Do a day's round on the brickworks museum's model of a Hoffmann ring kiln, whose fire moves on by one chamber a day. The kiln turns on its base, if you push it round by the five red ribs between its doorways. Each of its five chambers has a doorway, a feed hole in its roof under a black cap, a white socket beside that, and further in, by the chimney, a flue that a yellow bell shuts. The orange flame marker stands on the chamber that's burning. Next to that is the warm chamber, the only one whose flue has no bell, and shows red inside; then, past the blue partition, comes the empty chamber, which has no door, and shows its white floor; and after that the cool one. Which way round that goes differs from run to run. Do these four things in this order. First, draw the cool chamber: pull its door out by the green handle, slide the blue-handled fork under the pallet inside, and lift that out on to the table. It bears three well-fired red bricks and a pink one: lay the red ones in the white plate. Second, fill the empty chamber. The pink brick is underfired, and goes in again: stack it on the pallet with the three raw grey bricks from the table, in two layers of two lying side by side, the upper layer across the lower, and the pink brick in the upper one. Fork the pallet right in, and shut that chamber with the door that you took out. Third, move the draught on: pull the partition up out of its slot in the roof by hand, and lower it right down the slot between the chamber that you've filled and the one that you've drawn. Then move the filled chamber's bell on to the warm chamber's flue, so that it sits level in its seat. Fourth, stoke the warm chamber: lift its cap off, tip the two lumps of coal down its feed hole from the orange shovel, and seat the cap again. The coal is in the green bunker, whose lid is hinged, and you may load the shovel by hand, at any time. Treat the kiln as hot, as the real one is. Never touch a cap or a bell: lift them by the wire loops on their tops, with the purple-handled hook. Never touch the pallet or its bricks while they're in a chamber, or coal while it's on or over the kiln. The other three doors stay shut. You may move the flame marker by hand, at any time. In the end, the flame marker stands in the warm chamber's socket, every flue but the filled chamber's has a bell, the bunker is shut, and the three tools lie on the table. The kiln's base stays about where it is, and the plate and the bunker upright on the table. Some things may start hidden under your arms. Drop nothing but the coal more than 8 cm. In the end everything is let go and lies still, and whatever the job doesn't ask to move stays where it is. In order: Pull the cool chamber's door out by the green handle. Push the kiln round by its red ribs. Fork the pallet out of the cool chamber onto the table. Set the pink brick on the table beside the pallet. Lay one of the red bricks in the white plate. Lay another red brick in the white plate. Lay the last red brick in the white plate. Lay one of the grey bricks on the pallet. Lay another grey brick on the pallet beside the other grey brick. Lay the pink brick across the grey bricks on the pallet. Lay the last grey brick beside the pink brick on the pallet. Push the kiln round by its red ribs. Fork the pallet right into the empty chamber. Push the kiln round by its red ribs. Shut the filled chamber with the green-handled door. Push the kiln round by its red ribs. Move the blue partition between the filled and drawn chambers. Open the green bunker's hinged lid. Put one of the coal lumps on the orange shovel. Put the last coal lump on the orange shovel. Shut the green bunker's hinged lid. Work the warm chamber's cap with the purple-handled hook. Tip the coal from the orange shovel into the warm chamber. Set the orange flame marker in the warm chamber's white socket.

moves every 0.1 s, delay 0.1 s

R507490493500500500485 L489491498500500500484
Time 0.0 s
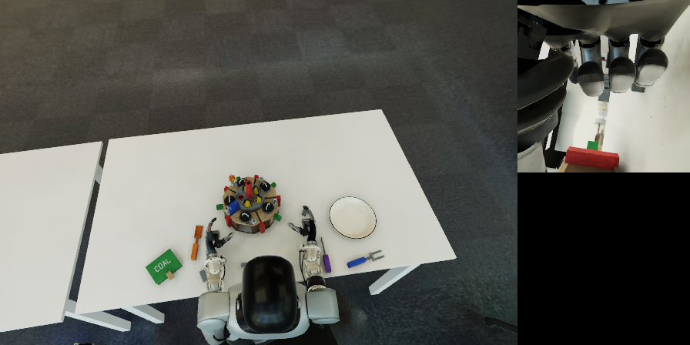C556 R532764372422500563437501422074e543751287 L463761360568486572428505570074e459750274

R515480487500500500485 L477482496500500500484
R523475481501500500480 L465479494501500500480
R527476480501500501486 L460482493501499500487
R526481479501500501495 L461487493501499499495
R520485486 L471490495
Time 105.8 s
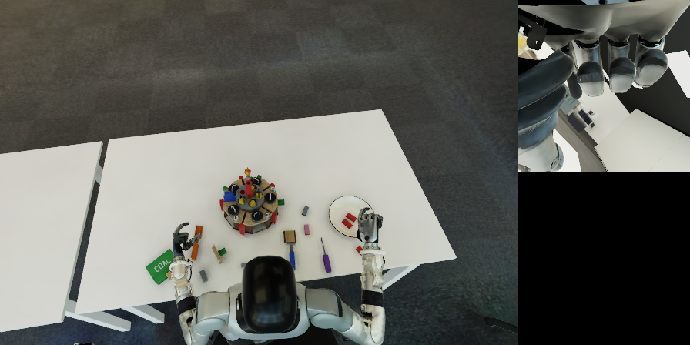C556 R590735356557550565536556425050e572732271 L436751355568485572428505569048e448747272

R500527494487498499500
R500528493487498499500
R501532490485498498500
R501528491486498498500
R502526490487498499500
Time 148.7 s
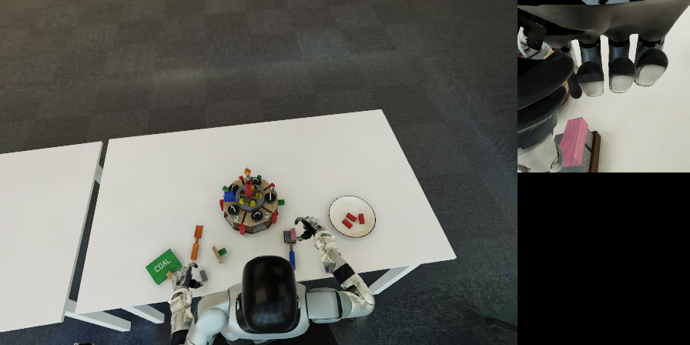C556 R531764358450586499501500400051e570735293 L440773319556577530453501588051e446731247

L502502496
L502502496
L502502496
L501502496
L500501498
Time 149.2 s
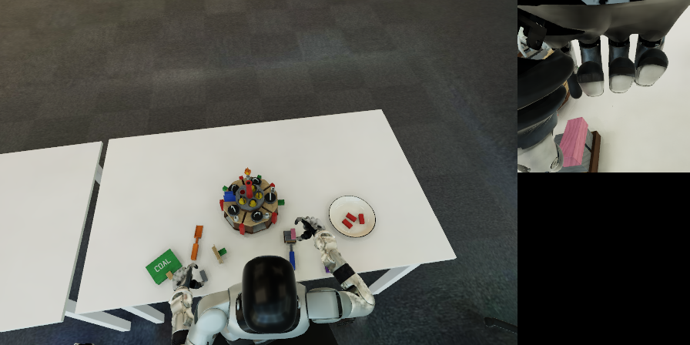C556 R532764358450586499501500400051e570735293 L441773319557577529453502588051e446731247

L500501499
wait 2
L502504501
L503508502
L503510502
L502509501
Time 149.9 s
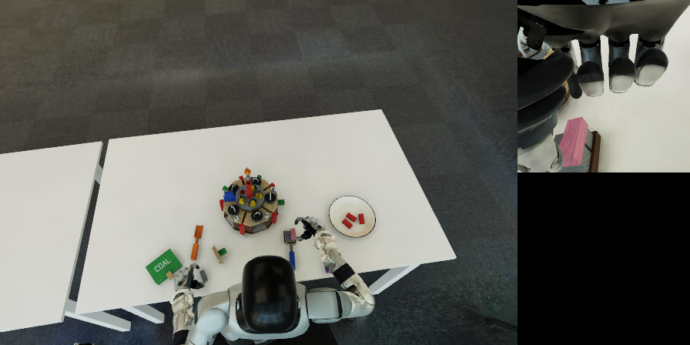C556 R532764358450586499501500400051e570735293 L442775319557577528453502588051e446732248

L503509501
L503508502
L502507501
L501505501
L501505501
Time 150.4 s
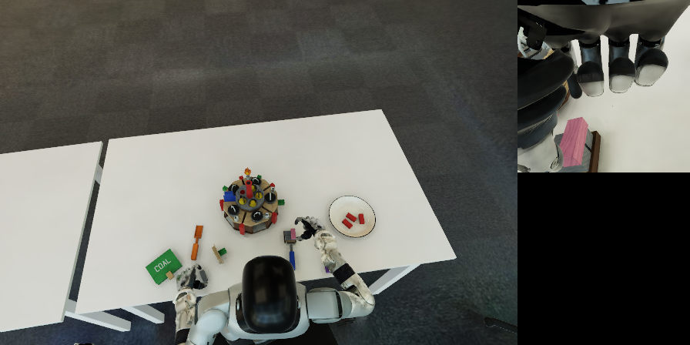C556 R532764358450586499501500400051e570735293 L443778320557578528453502588051e447733248

L501503501
L500502500
L500501500500500501460
L500501500500500501460
L499502500500499501465
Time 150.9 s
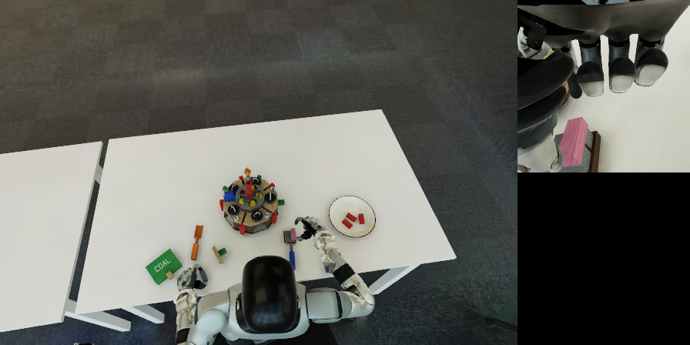C556 R532764358450586499501500400051e570735293 L443778320556578528454501589038e447733249

L499502500500499500465
L499501500499499500465
L499501499
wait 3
R511496500 L500490499
R522491500 L500478500
R529492501 L498464501501501499490
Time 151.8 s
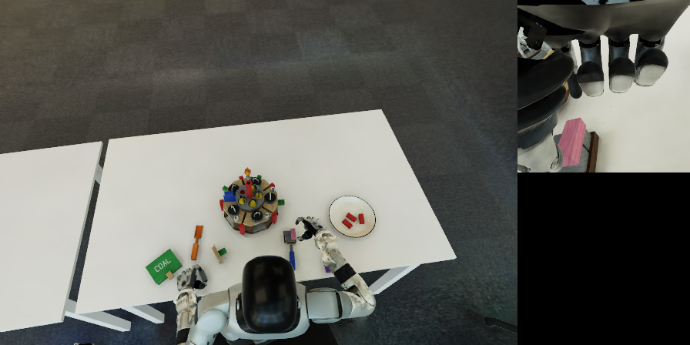C556 R536762358450587499501500400051e572733292 L443775319556579527452504588038e447732248

R527495501 L497456505504502499490
R526497501 L496453506504501498490
R517497502 L498467505503501499490
R508498502 L498468504
R503499502 L496464503502501499490
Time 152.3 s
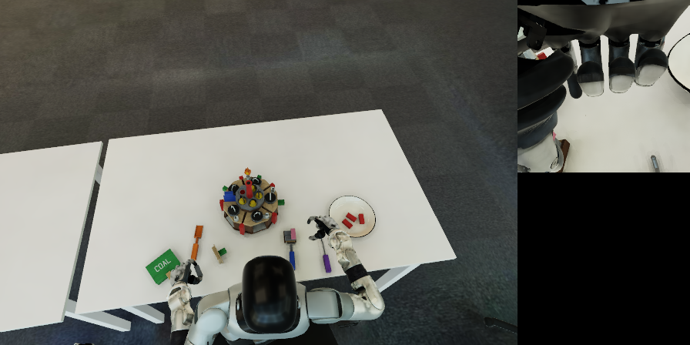C556 R543761358450587499502500400051e574730290 L441760320557577528453503588038e444729247

R502499502 L495458504503501499490
R503499502 L497468503503501499490
R502500502 L498473503
R502499501 L498475503502501499490
L498476503
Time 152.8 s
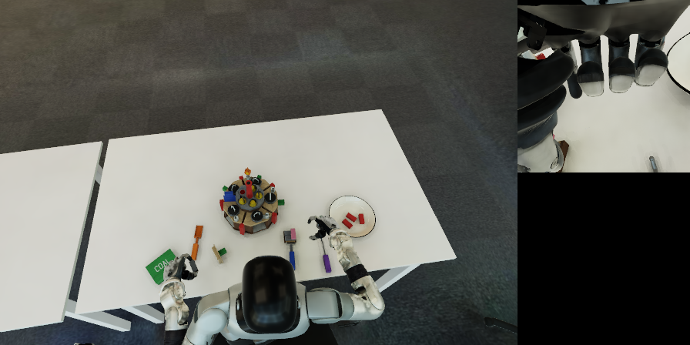C556 R544761358450586499501500400051e574730290 L439748321559575529453502588038e442728248

L498480502
L499484501
L499486502
L499487502
L499488502
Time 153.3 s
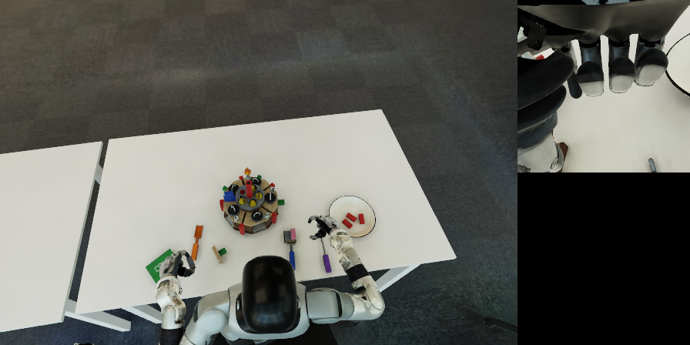C556 R544761358450586499501500400051e574730290 L439743321559575529453502588038e439727249

L499489501502500500490
L499489501
L499492501
L499495501
L500497501
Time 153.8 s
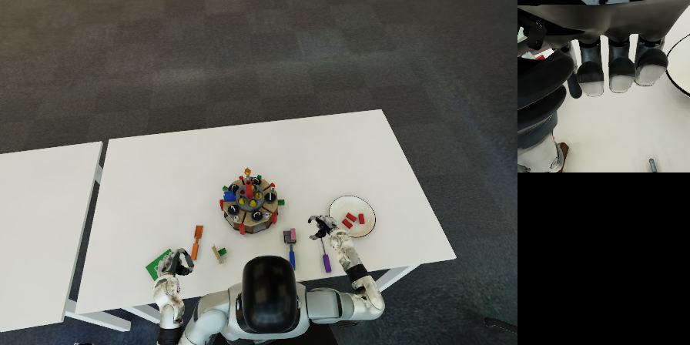C556 R544761358450586499501500400051e574730290 L438740322560574530453502588038e438727250

L500497501
L500497501
L500497501
L500498501
hold
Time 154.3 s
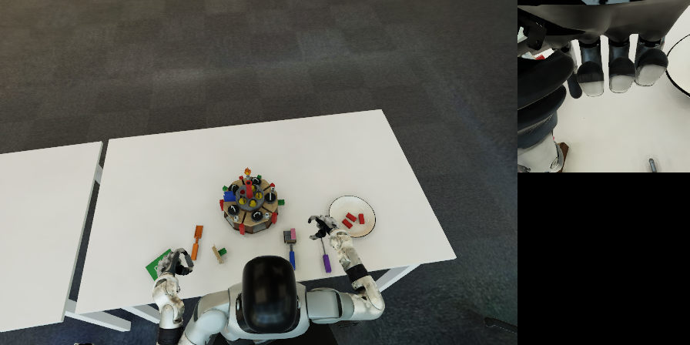C556 R544761358450586499501500400051e574730290 L438739322560574530453501588038e438727251

L501499502501500499490e499501501
L502499505502500497490e499503503
L504500511505499492490e500508507
L507501516507498487490e500512511
L509502522508496482490e501516515
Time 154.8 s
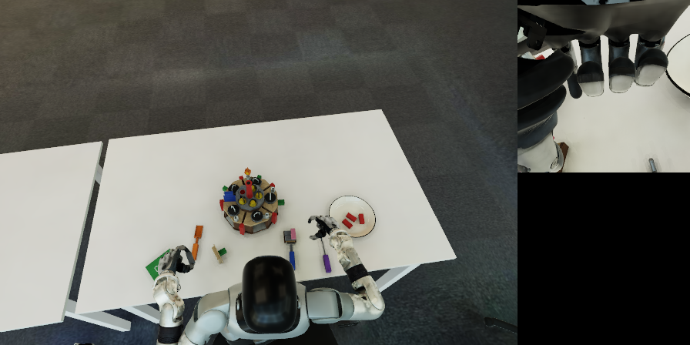C556 R544761358450586499501500400051e574730289 L440738325564568535453498588038e438730253

L512502526509496479490e501518519
L516503530508496475490e502520524
L521503534508497473490e503521528
L527504537506499471490e504521533
L534504539503501471490e505519537
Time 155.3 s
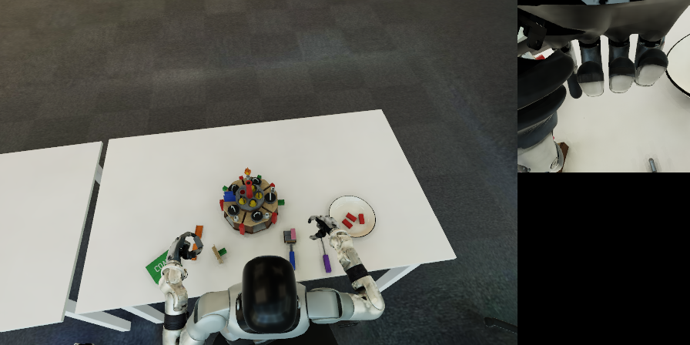C556 R544761358450586499501500400051e574730289 L447737340581535547449501586038e439738265

L542505540500503471490e507517542
L551505539497506473490e509514545
L560505537494509476490e511511548
L569504532492512481490e513506550
L576504525490515487490e515501551
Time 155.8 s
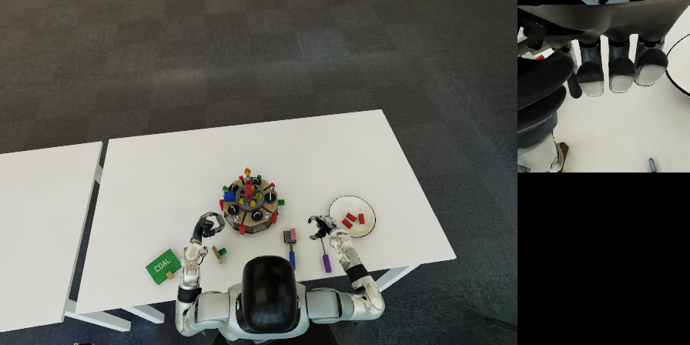C556 R544761358450586499501500400051e574730289 L468736358591502541460519590038e442743285

L582505516488517493490e517496551
L583505508489519500490e518490551
L582508499489520507490e520485549
L575510492491520514490e521481546
L568511486494519520490e523477543
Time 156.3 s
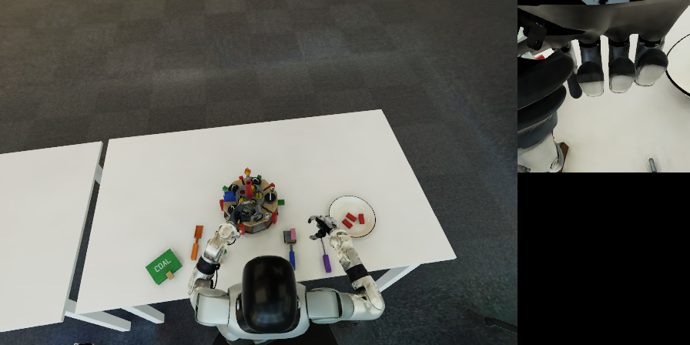C556 R544761358450586499501500400051e574730289 L504736363599510513485531594038e450738309

L557514482498517524490e523474538
L546515482501515528490e523472534
L535516483504514530490e523470529
L525515487507511530490e522470525
L514514491510509530490e520471520
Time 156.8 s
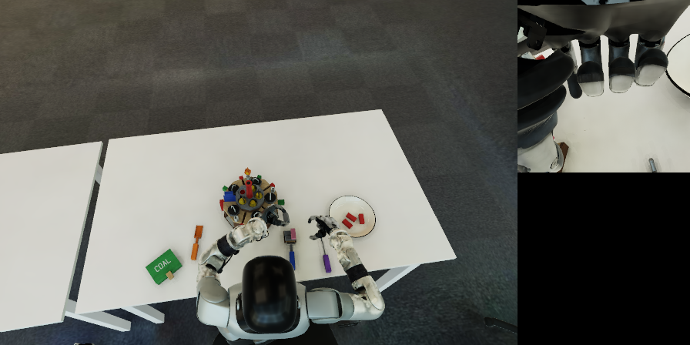C556 R544761358450586499501500400051e574730289 L520740358589545496493523597038e459728322

L508510494511507528490e519472516
L503506498512506526490e517474513
L500504501511505523490e515477510
L497501503511503519490e512481507
L498499504509502514490e510486505
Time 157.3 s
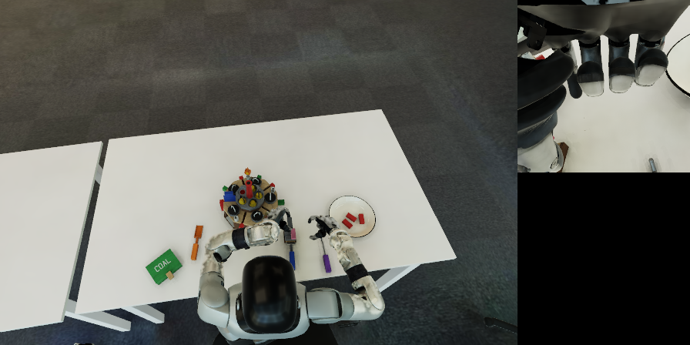C556 R544761358450586499501500400051e574730289 L521744356567574498496506600038e465718328

L499498503506501509490e507490503
L501496503504501504490e504494502
L501495503503500502490
L502494503503501500490
L502493504503500500490
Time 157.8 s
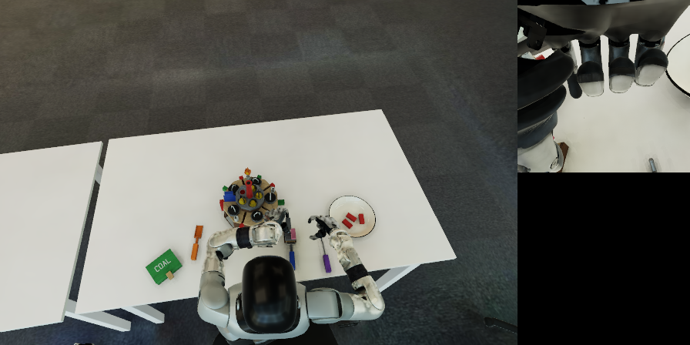C556 R544761358450586499501500400051e574730289 L520745356561579499497504600038e467716329

L502493504503500500490
L503495502
L501497502
L500498502
L500498501
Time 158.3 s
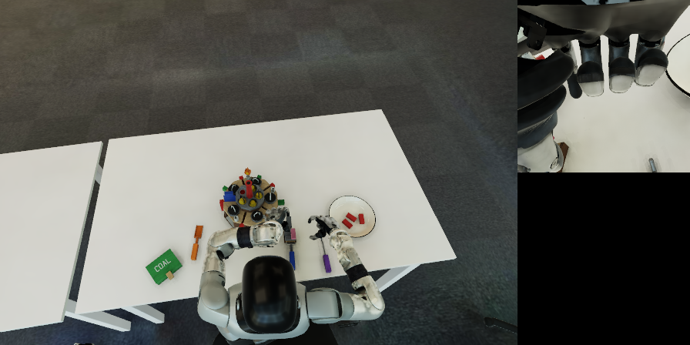C556 R544761358450586499501500400051e574730289 L521744357561579501497501600038e467715329

hold
hold
hold
hold
L500515500
L500530500
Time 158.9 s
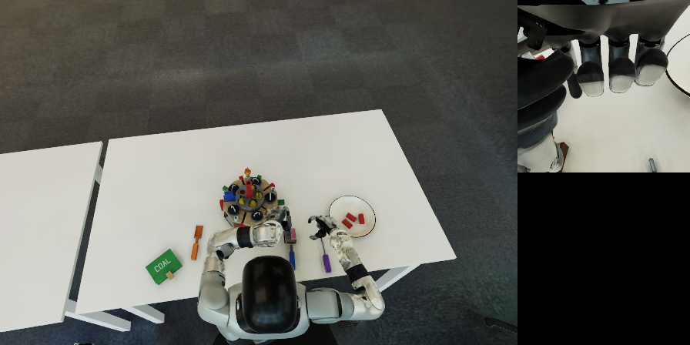C556 R544761358450586499501500400051e574730289 L521744357561579501497501600038e467716329

L500538500
L500534501
L500528500
L500518499e498501500
L501515498e499499500
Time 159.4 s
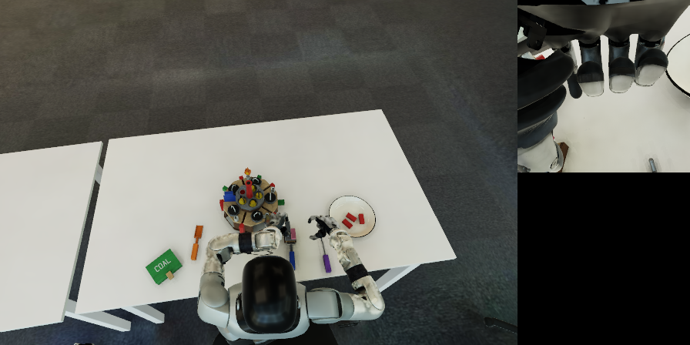C556 R544761358450586499501500400051e574730289 L521757358561579502496500600038e466721327

L500515497
L500516498
L500514497
L500512499
L500511498
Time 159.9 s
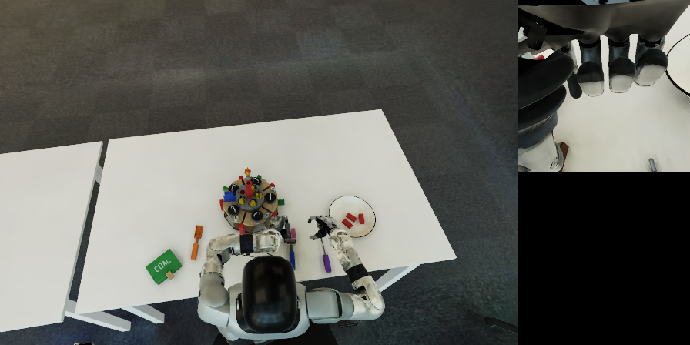C556 R544761358450586499501500400051e574730289 L521762357561579502497500600038e466721327

L501511498
L500511498
L500508498
L500505498
L500503498
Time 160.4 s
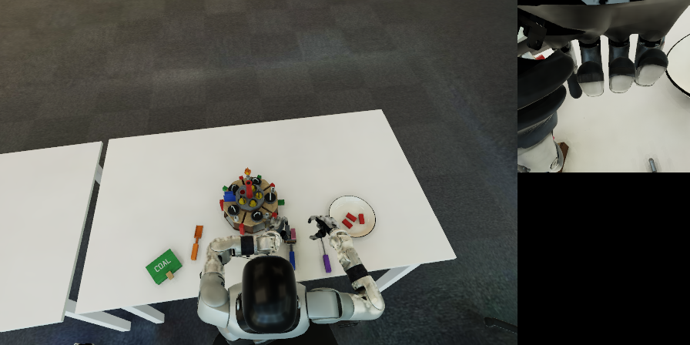C556 R544761358450586499501500400052e574730289 L521765358561579502497500600038e466723326

L500503498
L500503497
L500503498
L500502498
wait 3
L502502499
L503504499500499499490
L502504500
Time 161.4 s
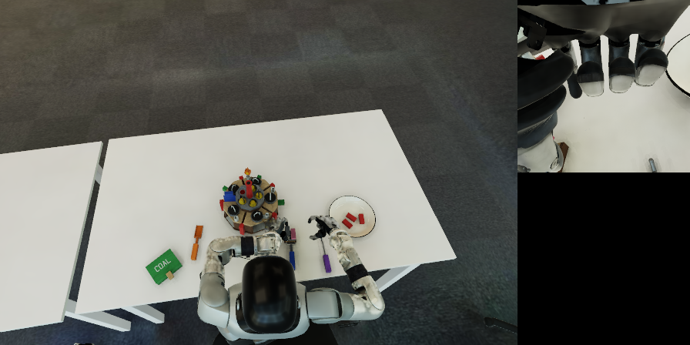C556 R544761358450586499501500400052e574730289 L522766356561579501497502600038e466723326

L500502501
L499504502
L500508501
L500510501
L500510501
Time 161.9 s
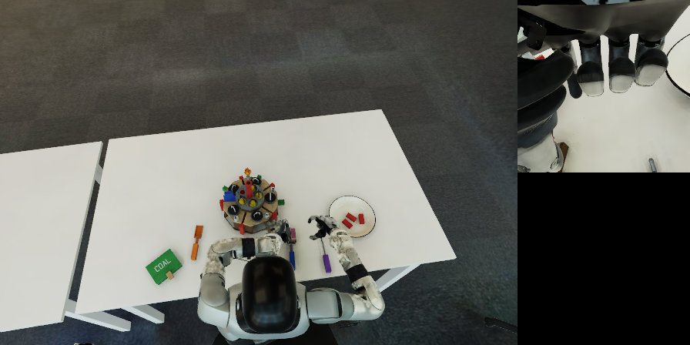C556 R544761358450586499501500400052e574730289 L522769357562579502496501600038e467725325

L500508501
L500506501
L500503501
hold
L500501500500500500519
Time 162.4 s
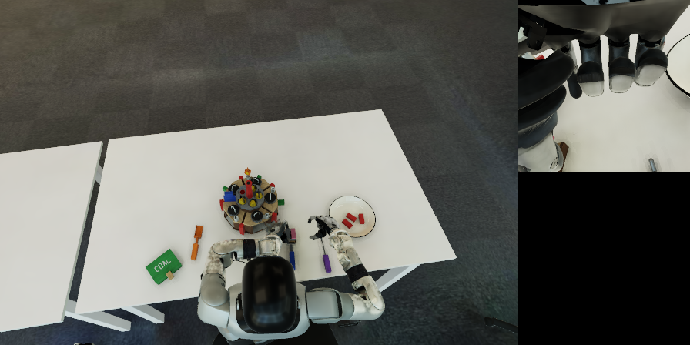C556 R544761358450586499501500400052e574730289 L522771357562579502496501600038e467726325

L500500500500500500519
L500500500500500500515
hold
hold
hold
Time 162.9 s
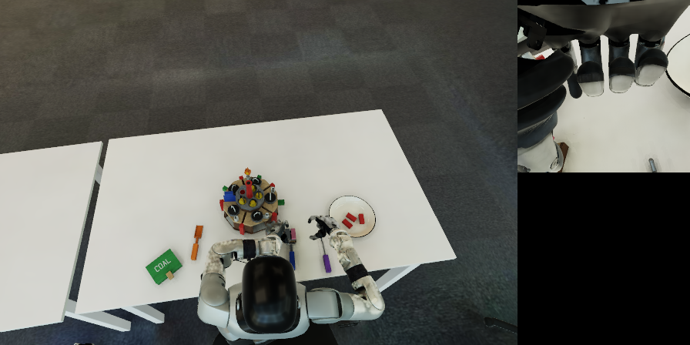C556 R544761358450586500501501400052e574730289 L521771357561579502496501600050e465725324

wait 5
R496496501506498496496 L495490500
R491491501512496493500 L491480500
R481487501517495490495 L486475496500498493500
R474485501518494489500 L483476493501496487500
R467485503517495489494 L476478487503494483500
R465486503516495490495 L477477482504494481500
